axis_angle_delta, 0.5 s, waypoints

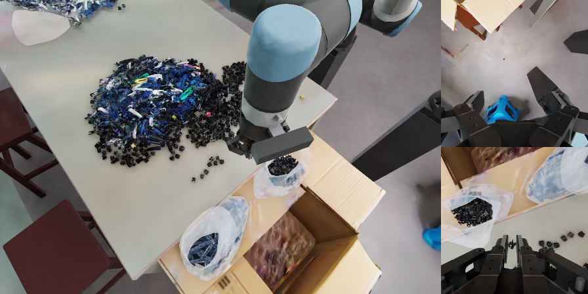R 735 -37 88, 0 0 -100, 93 -36 0, 12. L 326 247 284, -2 0 -100, -68 -73 1, 85. Camera 938 85 552, -30 -34 -89, -75 66 0

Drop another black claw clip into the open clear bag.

right position: -3.2 2.4 0.9; rotation: -0.03 0.23 0.97 0.5; gripper: 0.0
left position: 0.0 0.0 0.0
